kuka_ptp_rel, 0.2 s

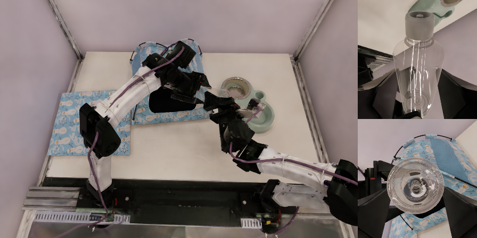R joints 55 64 31 36 52 50, 293 -98 268, 100 4 4, 5 -61 -79, 77. L joints -40 111 114 -62 13 -109, 328 -59 245, 24 -48 -84, 85 -32 42, 57. Camera -181 8 945, 50 3 -87, 3 -100 -1

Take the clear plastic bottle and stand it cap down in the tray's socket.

R: PTP_REL {A1 -0.09, A2 0.01, A3 -0.07, A4 -0.02, A5 -0.16, A6 -0.08}
R: GRIP(75.6)
L: GRIP(41.6)
